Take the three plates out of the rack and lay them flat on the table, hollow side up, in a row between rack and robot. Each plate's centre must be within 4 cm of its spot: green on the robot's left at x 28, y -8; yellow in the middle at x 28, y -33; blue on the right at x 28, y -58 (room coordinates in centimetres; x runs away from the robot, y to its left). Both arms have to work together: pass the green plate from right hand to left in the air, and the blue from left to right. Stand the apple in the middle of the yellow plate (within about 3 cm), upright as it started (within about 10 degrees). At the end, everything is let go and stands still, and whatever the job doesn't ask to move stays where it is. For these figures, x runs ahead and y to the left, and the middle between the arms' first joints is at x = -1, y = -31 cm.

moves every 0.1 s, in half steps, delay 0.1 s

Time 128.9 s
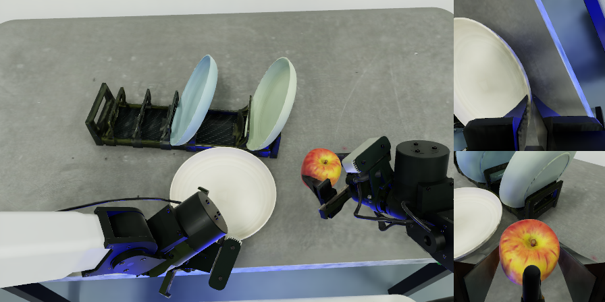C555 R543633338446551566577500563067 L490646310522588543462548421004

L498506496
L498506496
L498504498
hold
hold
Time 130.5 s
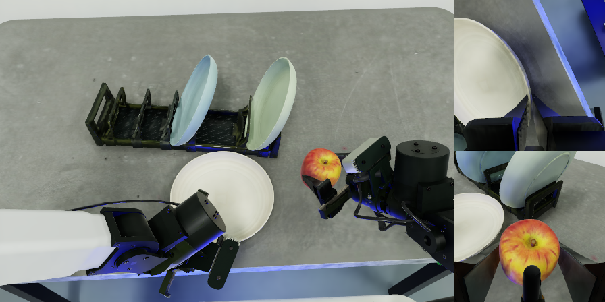C555 R543633338446551566577500563067 L490650311521588541461547420006

L500494498500502500513
L498488496
L495470488498500500508
L491452482498500502508
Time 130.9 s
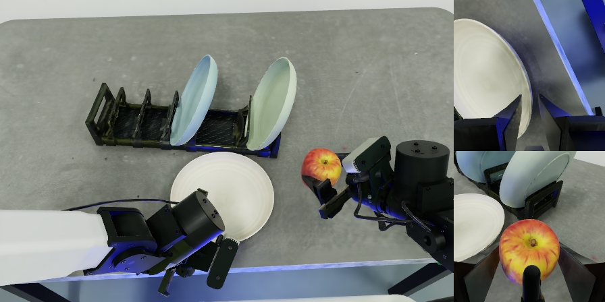C555 R543633338446551566577500563067 L490648311522588542461547421023

L487438487496494496505
L480432495492486492500
L484450499492486492500
L489466512489482485500
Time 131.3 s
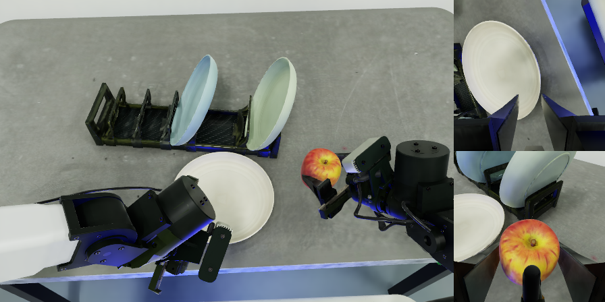C555 R543633338446551566577500563067 L488636310525587542467548419029

L489470528485474479500
L492466538485470473500
L496466540485470471500
R486500497 L498470538483470471500
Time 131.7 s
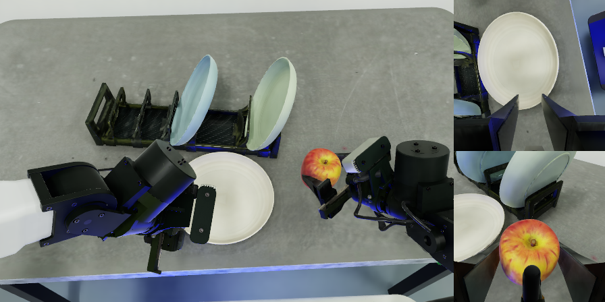C555 R543633338446551566577500563067 L486630316529587540487545411029

R472500497500498500490 L498468540483470469500
R458498496502498500490 L498468540485470469500
R448498496502498500490 L500468540485470469500
R440498495500498502490 L502466542485470469500
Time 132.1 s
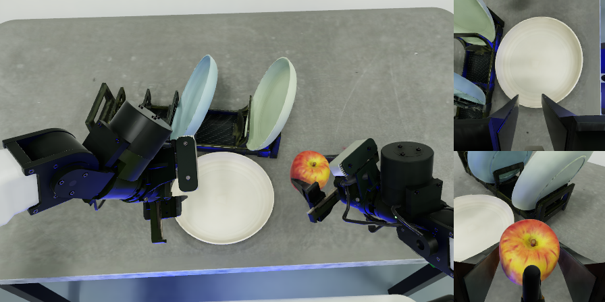C555 R536633336443551564575499566067 L484625324537584538513536408029

R438498497500498502490 L500466542485470469500
R436496497 L500466542485470469500
R436496497502500502490 L500466542485470469500
R436496497502500502490 L500464544485470469500
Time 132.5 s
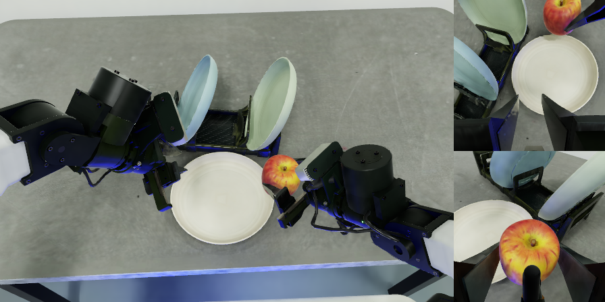C555 R523633334440552561572500570067 L483619333545580539537523410029

R436498497502498502490 L500464544485470469500
R436500497502498502490 L500466544485470469500
R442502497 L500468540487472471500
R462500500500502502490 L501476528491480480500
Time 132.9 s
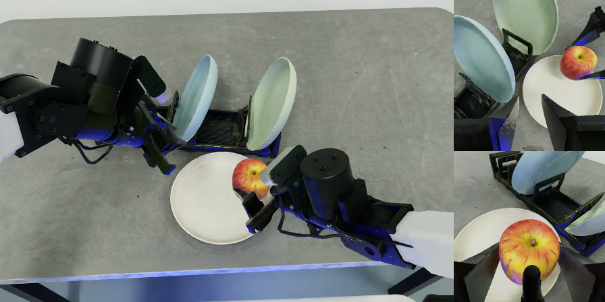C555 R510633332437552559568500573067 L482613341551575542557507418029

R472502503 L503480524493484482500
R472506503502502500490 L505484524493486484500
R472508501 L505484526495486484500
R476504503502502502490 L503486522497488486500
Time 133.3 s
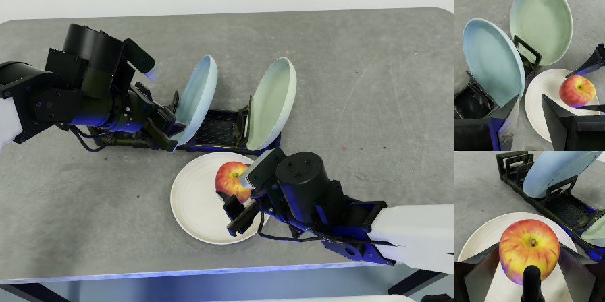C555 R503635331437552558567500574067 L482610346554572544566496425029

R484504503 L507492518496492490500
R490506504 L509498514498494494500
R492506504 L511500515498496494500
R492506504 L509500514500496496500
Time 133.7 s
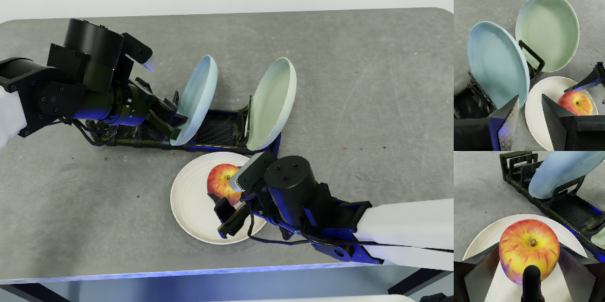C555 R500636331436551558567500574067 L483610349555570545569491429029

R492506504 L511502515500496496500
R494504504 L509500512
R496500504 L506498508
R500500504 L504494506
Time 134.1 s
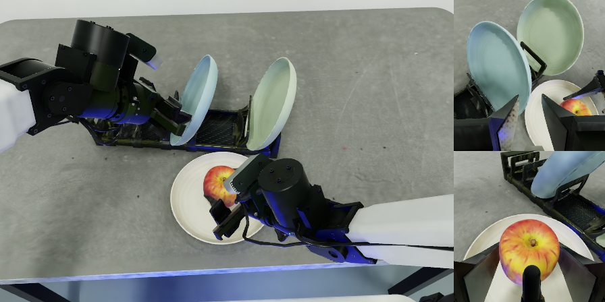C555 R498637331436551558567500574067 L484611351556570545571489430029

L502494504
L502494504
L500496502
L500498502
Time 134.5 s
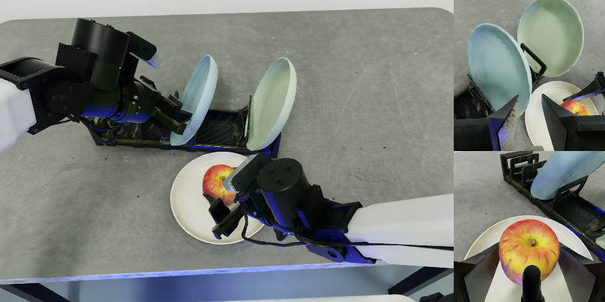C555 R498637332436551558568500574067 L484611352556569546571489430029

hold
hold
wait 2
R500508500 L508510506
R500518500 L516518511
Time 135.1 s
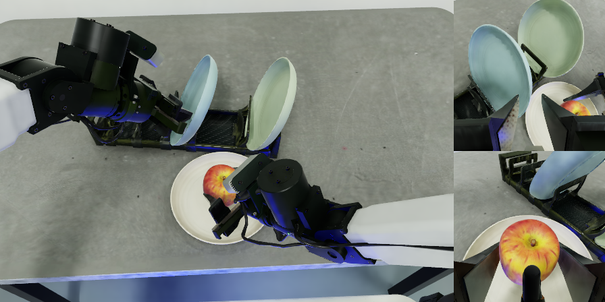C555 R498637332437551559568500573067 L484611352556569546571489430029

R500520500 L519524515
R500512500 L519522515
R500508500 L515520513
R498506502 L514514511
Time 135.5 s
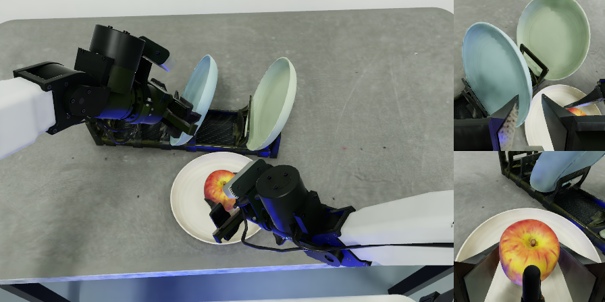C555 R498641331437552558568500573067 L488615354556569546571489430029

R500506500 L510510508
R500506500 L508510506
R500506500 L508510506
R500506500 L508510508500502498500
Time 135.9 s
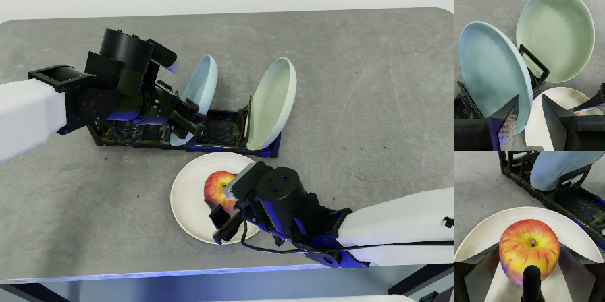C555 R498643332437551559568500573067 L490617356556569546571489430029

R500506500 L508510506
R500506500 L508506504500502498470
R500504502 L506504502500500498471
R500502500500498500521 L504502500500500500485
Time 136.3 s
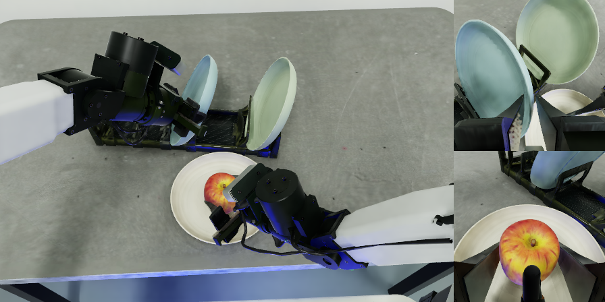C555 R498644332437551559568500573067 L491619357556569546570489430011

R500502500500498500521 L500502500500500500494
R500502500500498500517 L498502502500500500494
R500502500 L498502502500500500494
hold
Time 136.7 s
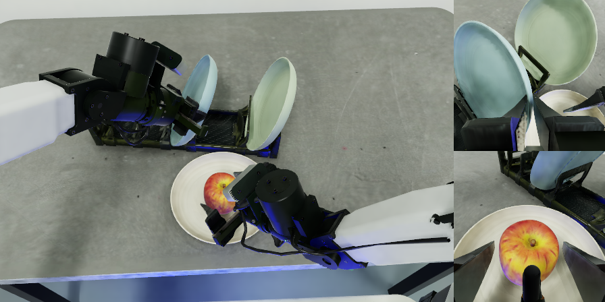C555 R498644332437551559568500573086 L491619357557569546570489430006

hold
hold
hold
hold
